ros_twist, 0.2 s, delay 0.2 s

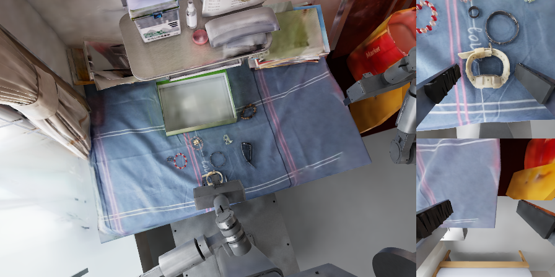R 415 -528 201, 0 -1 -100, 3 -100 1, 96. L 290 14 34, 42 -4 -91, -9 -100 0, 81. Camera 225 65 1198, 19 -6 -98, -27 -96 0

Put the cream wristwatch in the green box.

right_twist: {linear: {x: 0.000, y: 0.000, z: 0.000}, angular: {x: 0.00, y: 0.00, z: 0.00}}
right_gripper: {position: 0.096}
left_twist: {linear: {x: 0.004, y: 0.002, z: 0.002}, angular: {x: 0.03, y: 0.00, z: 0.00}}
left_gripper: {position: 0.038}
